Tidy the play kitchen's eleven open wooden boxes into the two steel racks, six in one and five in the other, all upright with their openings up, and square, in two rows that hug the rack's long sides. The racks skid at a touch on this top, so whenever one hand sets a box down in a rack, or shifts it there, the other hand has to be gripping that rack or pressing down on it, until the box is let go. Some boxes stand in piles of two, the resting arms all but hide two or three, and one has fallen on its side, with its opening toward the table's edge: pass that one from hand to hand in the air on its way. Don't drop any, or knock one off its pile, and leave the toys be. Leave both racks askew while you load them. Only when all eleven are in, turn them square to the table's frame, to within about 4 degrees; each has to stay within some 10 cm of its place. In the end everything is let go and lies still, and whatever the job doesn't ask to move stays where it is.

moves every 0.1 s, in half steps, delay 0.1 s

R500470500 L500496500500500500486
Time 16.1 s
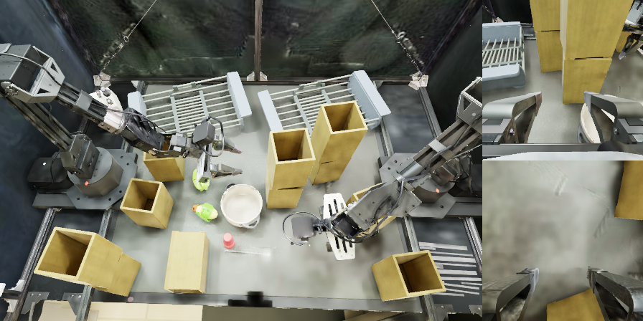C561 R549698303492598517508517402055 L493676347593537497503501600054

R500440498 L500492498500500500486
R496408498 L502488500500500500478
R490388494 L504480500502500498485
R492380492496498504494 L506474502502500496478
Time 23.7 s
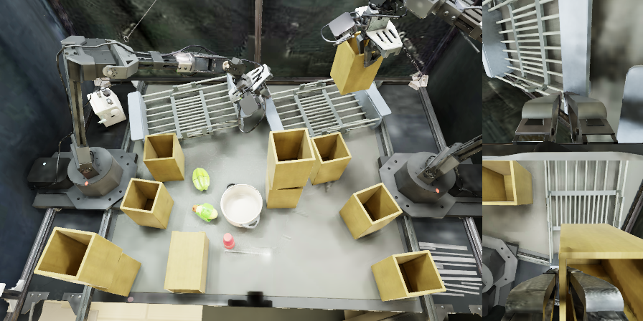C561 R578643401501600499522499403006 L518685412563577512576436511001

R532606577 L483552489494500510500
R520602539 L484554491493500512500
R511588518 L484552491495500512500
R506548506 L483552489494500510500
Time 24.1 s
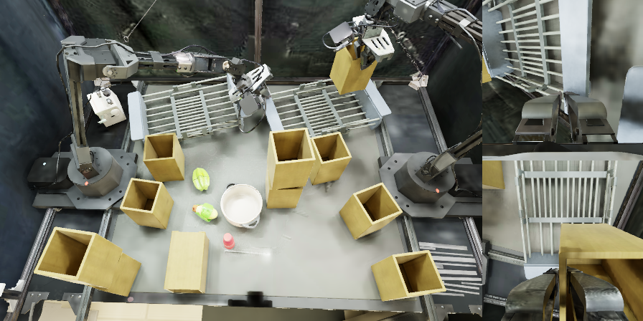C561 R582660410500600500522500403006 L518685412563577512576436511001

R500520504 L484552491492500510500
R500502504 L484552493494500510500
L483552489494500510500
R500496504 L484552491494500510500
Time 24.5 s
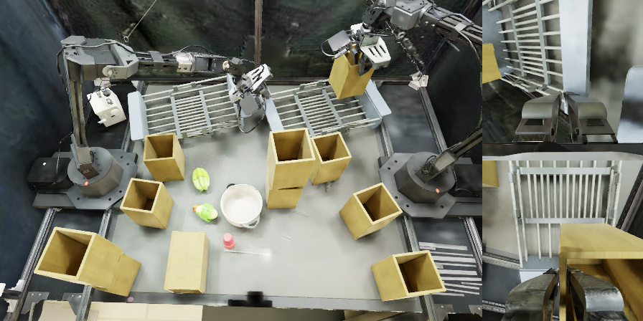C561 R583663410500600500523500403006 L518685412563577512576436511001

R500498504 L483552489494500510500
L483552489493500512500
L484550491495502512500
L484552491495500512500
L483552489495500512500
L484552491494500510500
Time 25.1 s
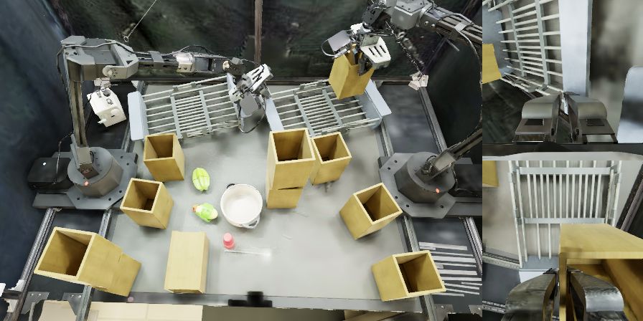C561 R582663410500600500522500403006 L518685412563577513576436511001

L483550489492500510500
L483552489492500510500
L484552491494500510500
L483552489494502510500
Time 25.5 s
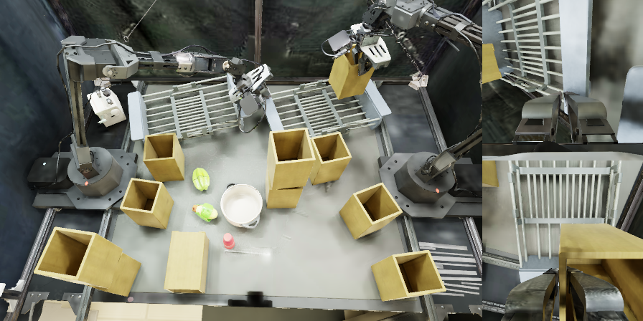C561 R583663410500600500522500403006 L518685412563577512576436512001

L484548491494502510500
L486548491494500510500
L484550491494500510500
L484550491494500510500
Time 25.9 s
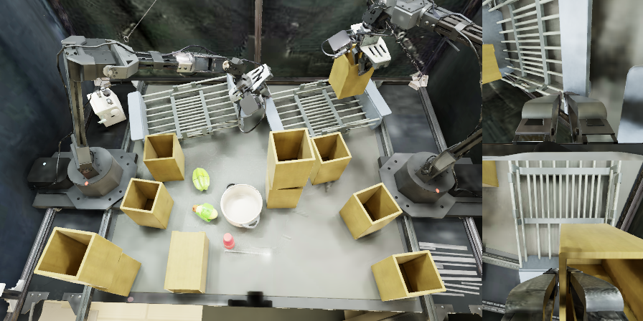C561 R582663410499600500523500403006 L518685412563577512576436511001

L484548491494500510500
L484548491494500510500
R504500498 L486546493494500510500
R508502498 L485548489494500510500
R512502497500500502495 L484548491494500510500
R512504497 L484548491494500510500
R508504496 L484546491494500510500
R504508494 L486548493494500510500
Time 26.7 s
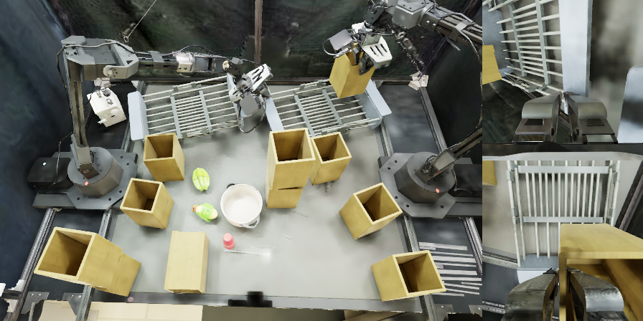C561 R583663411499600500523500403006 L518685412563577512576436511001

R504512492 L486548491494500510500
R504512494 L486548491494500510500
R504512494 L486546491494500510500
R504514494 L486546491494500510500
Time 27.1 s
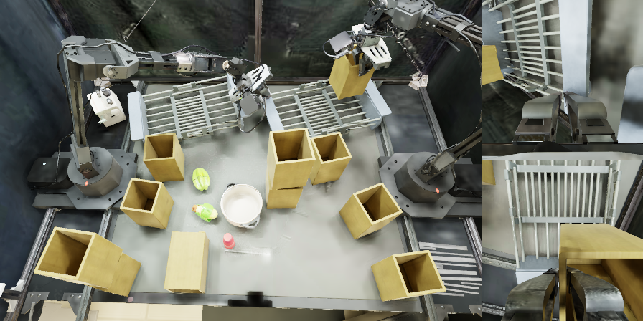C561 R583664411498600501523501403006 L518685412563577512576436511001

R504516494 L484550491494500510500
R504516494 L486546491494500510500
R504516494 L486546491494500510500
R504516494 L484548491494500510500
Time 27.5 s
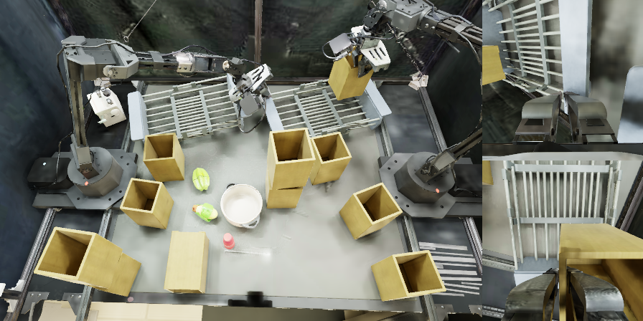C561 R583666411498600501523502403006 L518685412563577512576436511001

R504518494 L484548491494500510500
R504520494 L484548491494500510500
R504518494 L484548491494500510500
R506516494 L486546491494500510500
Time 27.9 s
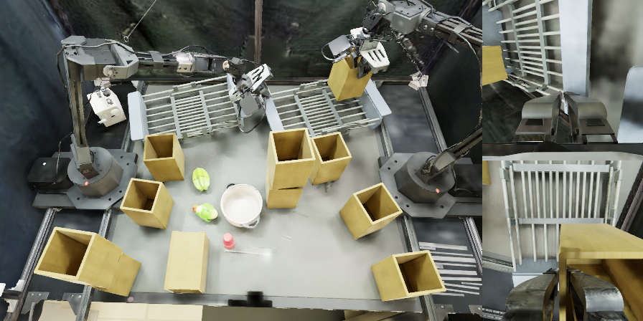C561 R583668412498600501523502403006 L518685412563577512576436511001

R506516496 L486546491494500510500
R506518496 L486546491494500510500
R506522496 L486546491494500510500
R506522496 L486548491494500510500
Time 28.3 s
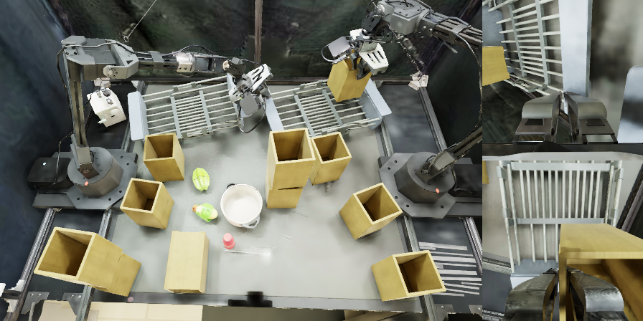C561 R583669412498600501523502403006 L518685412563577512576436511001

R506518496 L484550491494500510500
R506520494 L484550491494500510500
R506518496 L484550491494500510500
R506520496 L486548491494500510500
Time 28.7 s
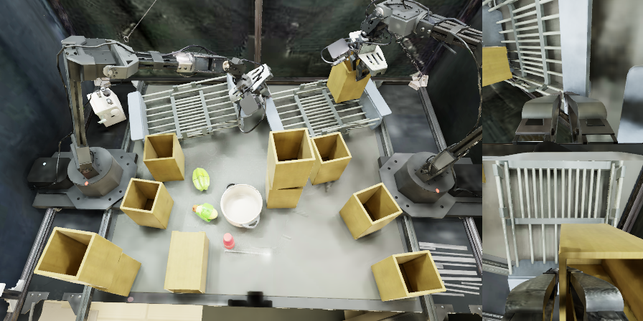C561 R583671412498600501523502403006 L518685412563577512576436511001

R508520496 L484546491494500510500
R506520496 L484546491494500510500
R506518496 L486546491494500510500
R506520496 L484548491494500510500
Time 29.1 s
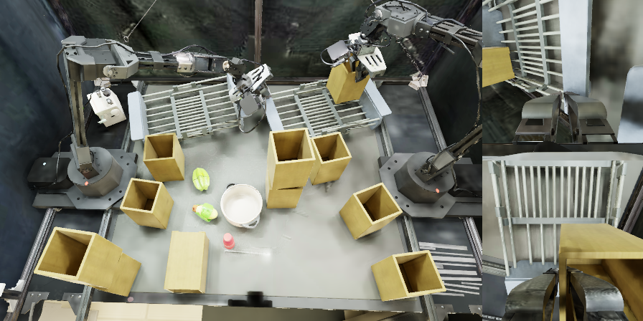C561 R584673413498600501523502403006 L518685412563577512576436511001

R506520496 L484550491494500510500
R506520496 L484546493494500510500
R506518494 L484548491494500510500
R508518494 L484548491494500510500
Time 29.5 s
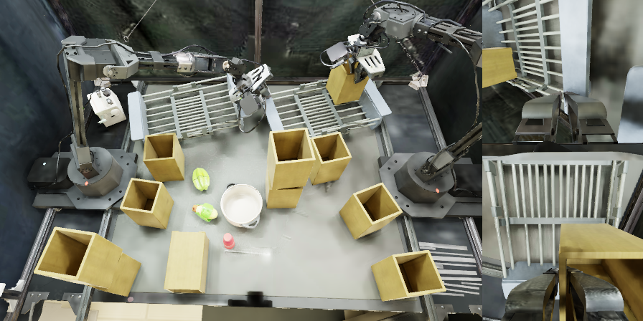C561 R584675414498600501523502403006 L518685412563577512576436511001

R506518494 L484548491494500510500
R504520494 L484546491494500510500
R504520494 L484548491494500510500
R506518494 L486546491494500510500
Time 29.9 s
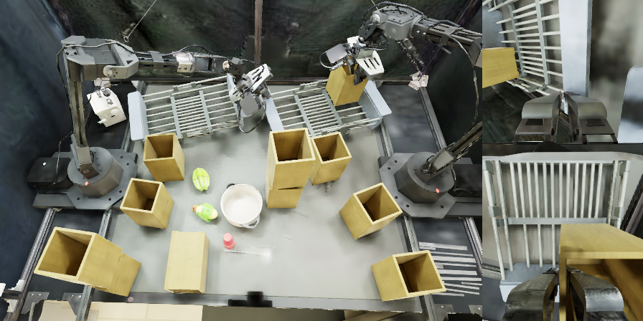C561 R584676414498600501523501403006 L518685412563577512576436511001

R506520492 L484548491494500510500
R506518494 L486546491494500510500
R504516492 L484548491494500510500
R506512492 L484548493494500510500
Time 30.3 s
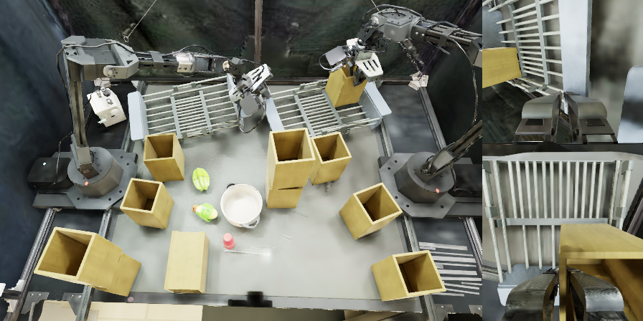C561 R584678414498600501523502403006 L518685412563577512576436511001

R506510492 L486548491494500510500
R506510492 L484550491494500510500
R506510492 L484550491494500510500
R500500500500500500495 L483550489495500512500
R500500500 L484548491494500510500
L483550489494500510500
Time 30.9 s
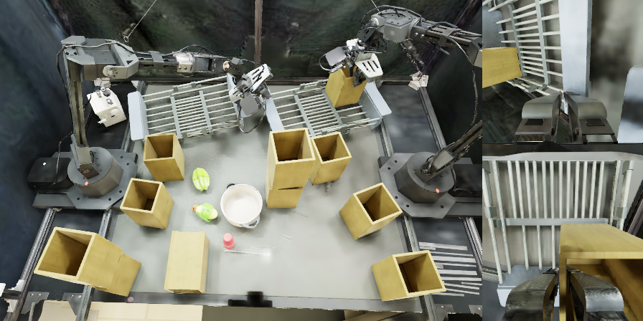C561 R584678414498600501523502403006 L518685412563577513576436511001

L484550491494500510500
R500500498500500500519 L484546491494500510500
R500502498500500500519 L486546491494500510500
R500500500500500500514 L484550491494500510500
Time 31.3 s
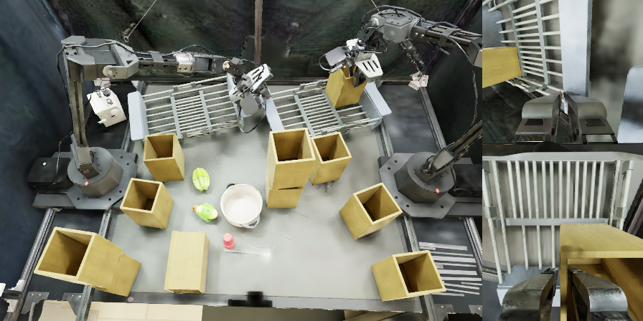C561 R584678414498600501523502403023 L518685412563577513576436511001

L485550489494500510500
L484548491494500510500
L484548491494500510500
L486546491494500510500
R500470496500500500510 L484548491494500510500
R498438496500502500510 L485548489494500510500
R481404481502514502515 L484548491494500510500
